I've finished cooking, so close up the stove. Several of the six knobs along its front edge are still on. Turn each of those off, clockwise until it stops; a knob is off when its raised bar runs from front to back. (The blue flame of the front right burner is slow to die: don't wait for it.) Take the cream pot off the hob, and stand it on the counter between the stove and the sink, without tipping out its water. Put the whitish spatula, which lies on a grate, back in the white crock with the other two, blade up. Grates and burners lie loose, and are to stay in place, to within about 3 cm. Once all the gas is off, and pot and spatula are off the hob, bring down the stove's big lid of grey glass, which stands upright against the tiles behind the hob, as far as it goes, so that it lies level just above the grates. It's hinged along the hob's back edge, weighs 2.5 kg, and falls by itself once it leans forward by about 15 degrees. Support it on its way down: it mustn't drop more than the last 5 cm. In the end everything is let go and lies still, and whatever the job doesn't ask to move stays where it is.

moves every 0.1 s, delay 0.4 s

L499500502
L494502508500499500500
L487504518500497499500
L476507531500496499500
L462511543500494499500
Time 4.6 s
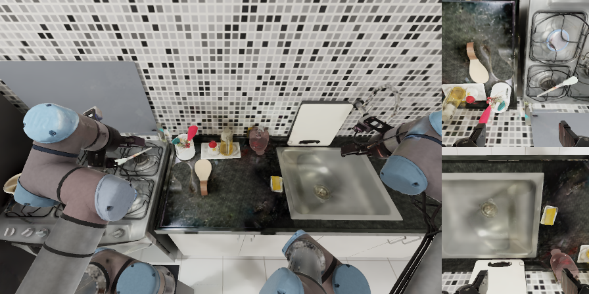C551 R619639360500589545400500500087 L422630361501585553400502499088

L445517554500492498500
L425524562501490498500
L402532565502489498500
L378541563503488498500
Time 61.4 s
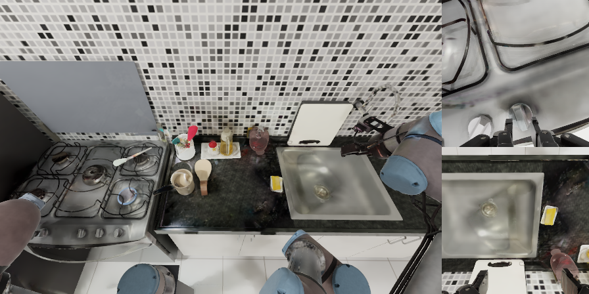C551 R619639360500589545400500500087 L292731316500597524595508470025

L494501501500474493500
L493501501500471492500
L492501501500469492500
L492501501499466491500
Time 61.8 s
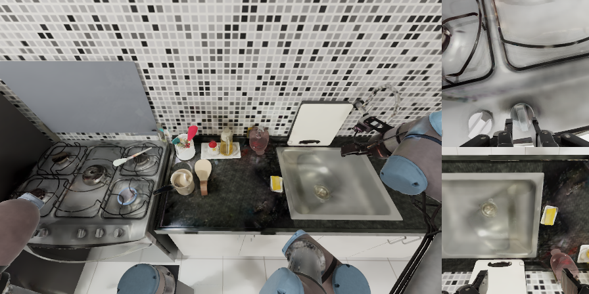C551 R619639360500589545400500500087 L291731316500597524598504483025

L491501501499464491500
L491501500499462490500
L491501500499460490500
L490501500500458489500
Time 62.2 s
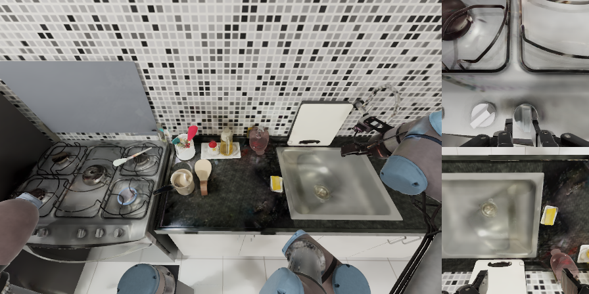C551 R619639360500589545400500500087 L289731316500597524600498508025

L490501501500457489500
L490501501500456489500
L490501501500455489500
L489502501499455489500
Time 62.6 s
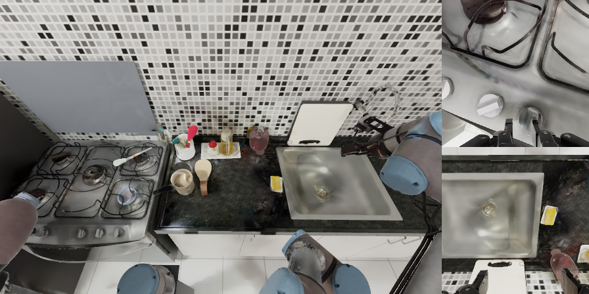C551 R619639360500589545400500500087 L287731316500597524592490539025

L489502501499454488500
L489502501499454488500
L489502501500454488500
L489501500500455489500
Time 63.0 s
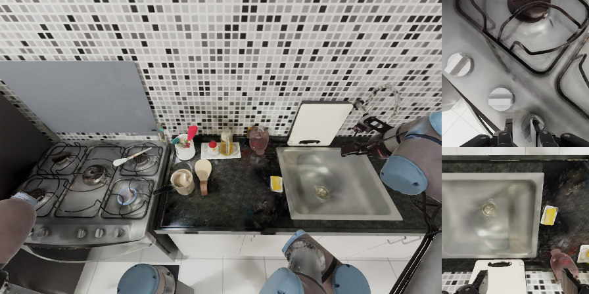C551 R619639360500589545400500500087 L285731316500597524573484566025

L490501500500455489500
L490501501500456489500
L490502501500457489500
L490502501500459490500
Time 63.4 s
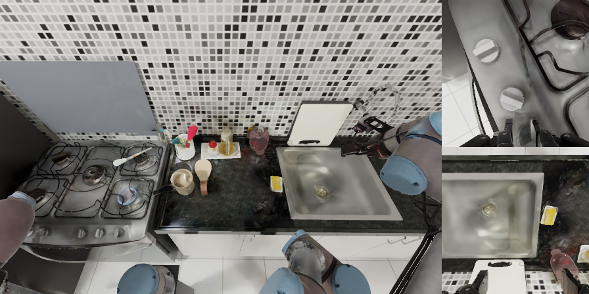C551 R619639360500589545400500500087 L282732316500597524537478590025

L491502501500461490500
L491502500500462491500
L492501500500464491500
L492501500500467491500
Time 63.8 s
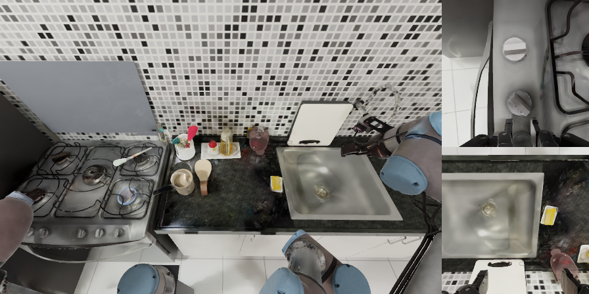C551 R619639360500589545400500500087 L280732316500597524500476597025

L492501500500469492500
L493501500500472493500
L494502501500475494500
L495502501500479494500
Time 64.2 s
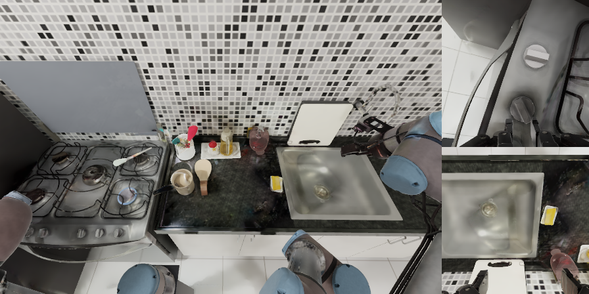C551 R619639360500589545400500500087 L278732316500597524468477592025

L496502500500482495500
L496501500500486496500
L497501500500490497500
L498501500500494498500
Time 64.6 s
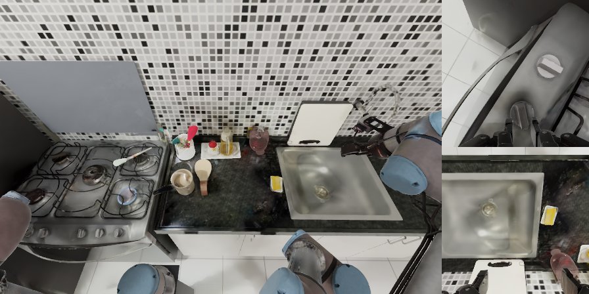C551 R619639360500589545400500500087 L276732317500597525446479582025

L499501500500497499500
hold
hold
hold
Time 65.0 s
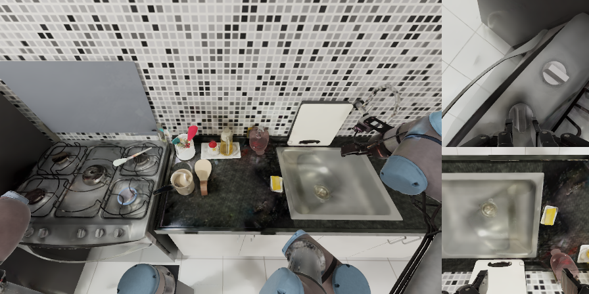C551 R619639360500589545400500500087 L275732316500597525437481575025

L500503501
L500505502500499500500
L501507503
L500507503
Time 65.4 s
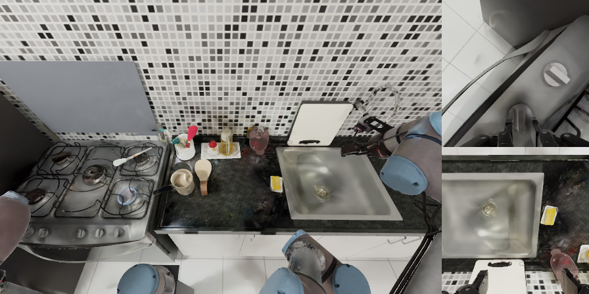C551 R619639360500589545400500500087 L275732316500597525436481574025

L501507503
L501507503
L501507503
L501506503
L501506502
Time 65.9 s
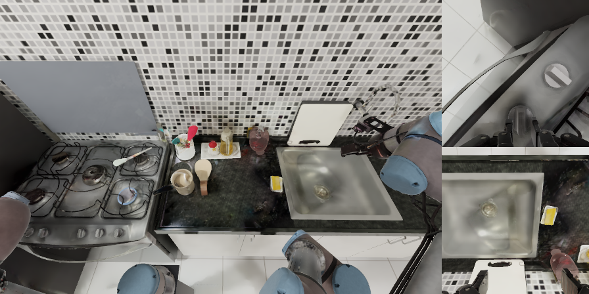C551 R619639360500589545400500500087 L275733317500597525435481574025

L502505502
L502505502
L502505502
L501505502
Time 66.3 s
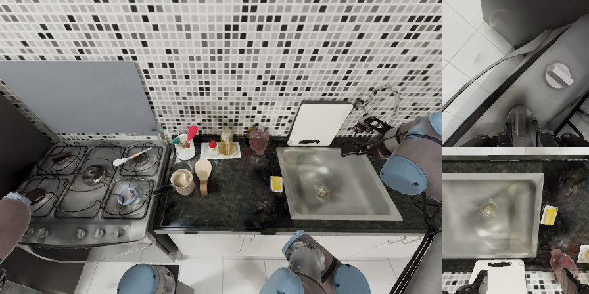C551 R619639360500589545400500500087 L275735317500597525435481574025

L501505502
L501504502
L501504502
L501504502
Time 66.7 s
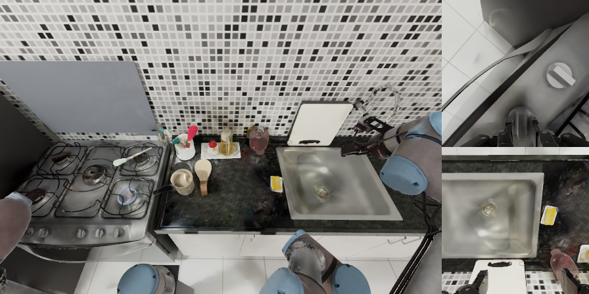C551 R619639360500589545400500500087 L275736318500597525435481574025

L501505502
L501505502
L501504502
L501503501499522505500
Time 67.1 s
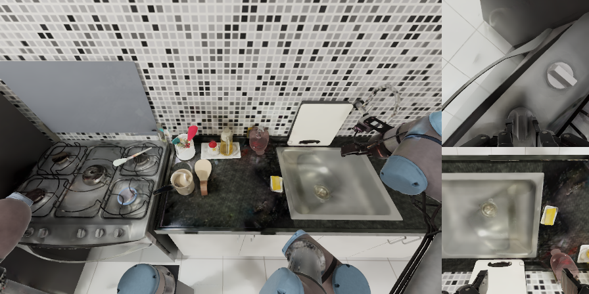C551 R619639360500589545400500500087 L275737318500597525435481574025

L501502501500543511500
L501501501500564516500
L501501501500577519500
L501500501500585521500
